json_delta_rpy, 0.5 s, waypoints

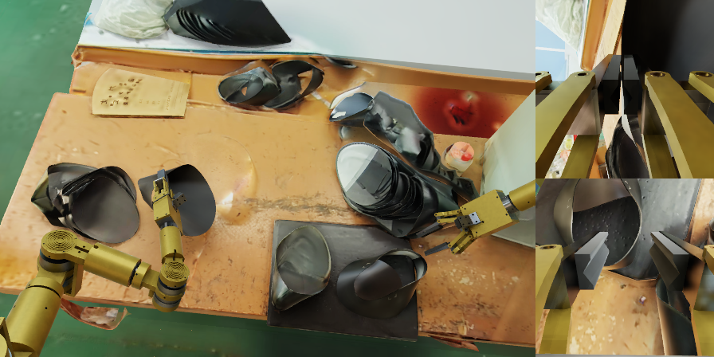R 450 -391 153, -17 53 -83, 95 32 1, 39. L 584 350 132, 84 34 -42, -32 -32 -89, 3. Camera 58 15 1179, 47 3 -88, 10 -100 2

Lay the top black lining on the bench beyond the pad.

{"right": {"position": {"x": 0.1, "y": -0.1, "z": 0.0}, "grip": 0.44}, "left": {"position": {"x": 100.8, "y": -175.5, "z": -3.8}, "rotation": {"roll": -0.1, "pitch": -0.6, "yaw": -24.5}, "grip": 0.00}}
